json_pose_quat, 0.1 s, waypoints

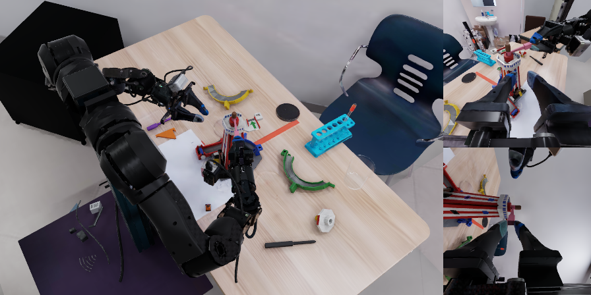R 293 -86 233, 49 87 -6, 1 6 100, 13. L 266 31 231, 47 -86 -21, -88 -48 1, 19. Camera -98 -572 1094, 33 47 -82, 83 -56 1
{"right": {"position": [0.293, -0.086, 0.233], "rotation": [0.182, 0.179, 0.705, 0.662], "gripper": 0.013}, "left": {"position": [0.266, 0.031, 0.231], "rotation": [0.325, 0.669, -0.394, 0.540], "gripper": 0.019}}

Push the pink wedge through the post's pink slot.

{"right": {"position": [0.298, -0.087, 0.233], "rotation": [0.168, 0.159, 0.711, 0.664], "gripper": 0.000}, "left": {"position": [0.266, 0.032, 0.231], "rotation": [0.324, 0.669, -0.394, 0.541], "gripper": 0.020}}
